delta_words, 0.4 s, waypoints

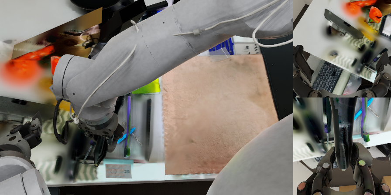R -96 768 327, 1 100 0, 97 -1 -24, 30. L -265 620 285, -37 57 73, 89 1 45, 121. Camera 842, 0 87 50, 100 0 0

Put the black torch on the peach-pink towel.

R right 132 up 2 away 63 ccw 11 close 30
